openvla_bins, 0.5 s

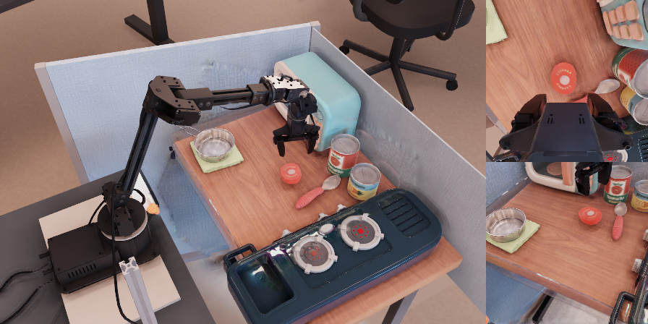R 114 -31 1051, 2 67 74, 99 -11 7, 51. Camera 869, -1 -67 -74

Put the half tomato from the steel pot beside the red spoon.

128 128 127 128 127 129 255
